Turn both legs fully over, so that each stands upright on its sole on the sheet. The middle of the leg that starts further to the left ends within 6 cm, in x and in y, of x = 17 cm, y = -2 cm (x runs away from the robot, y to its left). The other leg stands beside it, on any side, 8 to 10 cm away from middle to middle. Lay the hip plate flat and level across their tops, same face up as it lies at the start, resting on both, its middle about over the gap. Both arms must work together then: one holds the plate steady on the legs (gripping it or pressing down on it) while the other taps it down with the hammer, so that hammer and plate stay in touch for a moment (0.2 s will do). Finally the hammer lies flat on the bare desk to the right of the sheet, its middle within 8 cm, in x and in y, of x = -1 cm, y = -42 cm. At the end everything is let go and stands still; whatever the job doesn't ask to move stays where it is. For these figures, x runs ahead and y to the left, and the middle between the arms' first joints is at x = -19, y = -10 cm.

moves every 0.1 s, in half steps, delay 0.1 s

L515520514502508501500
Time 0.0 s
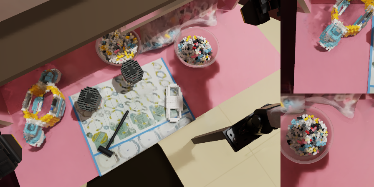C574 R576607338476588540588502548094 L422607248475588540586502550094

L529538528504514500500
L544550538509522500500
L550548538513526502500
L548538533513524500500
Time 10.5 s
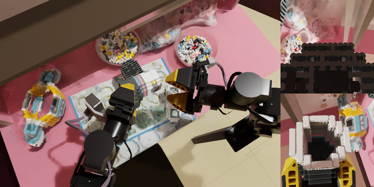C574 R516632291404520521515596477094 L496628290534518593495402520062

R452498516 L493534492490486488490
R461486512 L496526491494494495490
R464480509 L505516489
R467482508 L511516487
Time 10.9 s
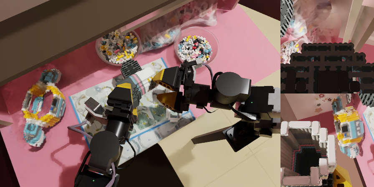C574 R511634293405521522515596477094 L494631291526519595489403523062

R467484508 L513516487498506499490
R471484508 L515512487500508500490
R474482507 L513506491500506500490
R474478507499502506500 L499504497
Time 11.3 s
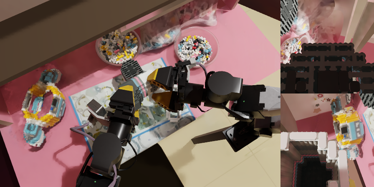C574 R507635293405522522517596476094 L496632289528520594489404524062

R473474509501502507500 L493502501
R473474509501502507500 L491500500
R479472507501502507500 L491500500
R484470505501502507500 L491500500
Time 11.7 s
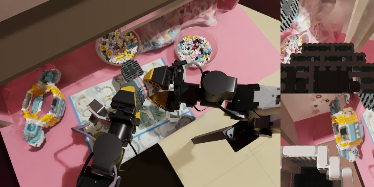C574 R505636294405523522517596476094 L496633289530520593489404524062

R487470504501502507500 L493500501
R487470504501502507500 L493500501
R488470505501502507500 L496502500
R488470505501502507500 L496500500
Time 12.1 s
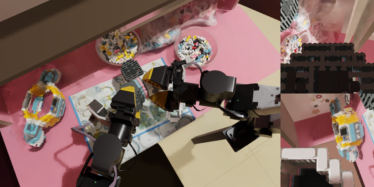C574 R505636294405522522517596476094 L496632289530520593489404524062

R491476504501502507500 L497502501
R495488502 L497504501
R497496501
R498496499 L500504500
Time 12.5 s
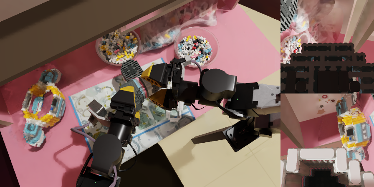C574 R503633295405520523514596476094 L496632289529519594489403523062

R498494499
R498496499
hold
hold
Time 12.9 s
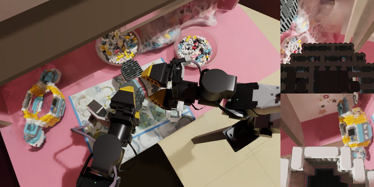C574 R503633295405519523513596476094 L496632289529519594489403523062

R500500500500498500460
R500500500500498500460
R500500500500498500472
R500500500500500500484
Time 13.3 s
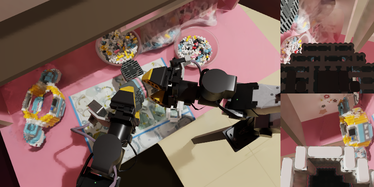C574 R503633295405519523513596476062 L496632289529520594489404524062

R500500500500500500484
R500500500500500500484
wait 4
L499500502500500500532
L499500502500502500532
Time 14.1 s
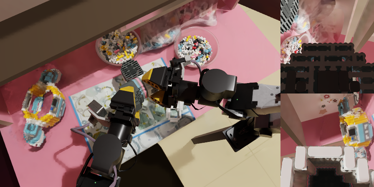C574 R503633295405519523513596476062 L496632289529520594489404524067

L500500500500502500521
hold
hold
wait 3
L495494488503500499500
